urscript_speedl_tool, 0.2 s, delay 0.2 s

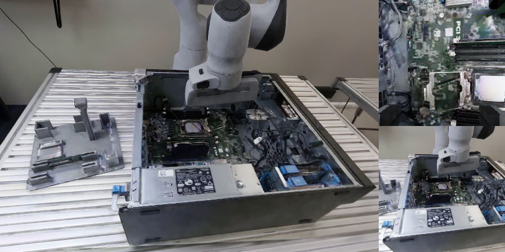R 134 374 471, 14 98 11, -98 15 -13, 77. Camera 477, 8 69 72, 99 -11 0

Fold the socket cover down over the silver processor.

speedl(in_tool([0.003, 0.013, 0.054, 0.00, 0.00, 0.00]), a=5)
rq_move(0)
